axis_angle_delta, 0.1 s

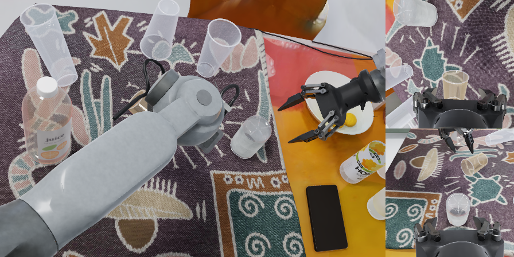R 553 -269 119, -5 62 -78, 100 6 -1, 78. L 575 -8 90, 43 -14 -89, -66 63 -42, 89. Camera 153 202 845, 45 -30 -84, -14 -95 27

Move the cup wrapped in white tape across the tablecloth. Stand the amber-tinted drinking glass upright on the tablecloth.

right position: 0.4 0.7 -0.3; rotation: 0.45 -0.18 0.87 1.1; gripper: 7.7
left position: 0.7 0.2 -0.1; rotation: 0.96 -0.20 -0.21 2.7
